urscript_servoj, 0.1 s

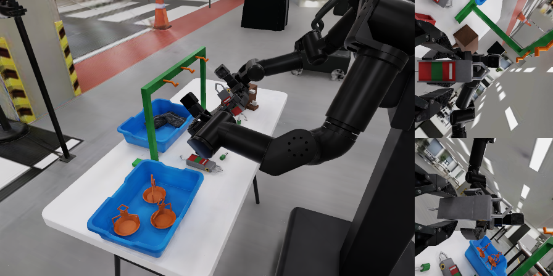R joints -35 -23 42 -60 -43 29 86, 392 2 197, -28 96 3, 68 22 -70, 48. L joints -21 28 -25 -83 50 39 -65, 419 12 223, 1 -100 0, -70 -1 71, 71. Camera 114 933 721, 32 -76 -57, -92 -39 0
servoj([-0.6100, -0.4045, 0.7406, -1.0515, -0.7587, 0.4986, 1.4938]) # right
rq_move(139) # right
servoj([-0.3636, 0.4958, -0.4361, -1.4404, 0.8709, 0.6825, -1.1359]) # left
rq_move(82) # left

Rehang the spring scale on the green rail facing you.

servoj([-0.6095, -0.4054, 0.7409, -1.0526, -0.7595, 0.4992, 1.4920]) # right
rq_move(183) # right
servoj([-0.3638, 0.4924, -0.4354, -1.4446, 0.8732, 0.6891, -1.1299]) # left
rq_move(181) # left
